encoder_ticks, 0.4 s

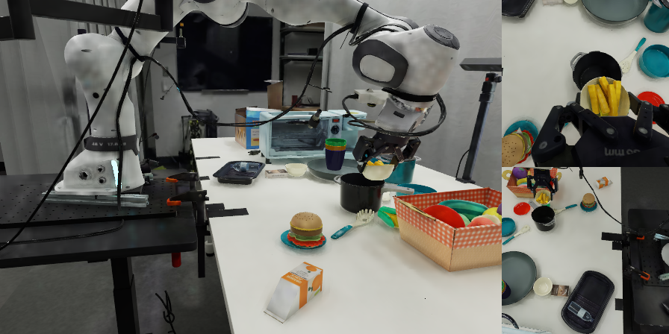R joints -18 48 -16 -77 41 104 46, 640 -234 130, 4 52 -85, 100 -7 0, 81. Camera 155 -952 348, 22 94 -25, 97 -22 0
1842,2596,1863,1174,2519,3234,2573,81

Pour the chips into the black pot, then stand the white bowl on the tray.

1843,2599,1863,1179,2517,3232,2579,42
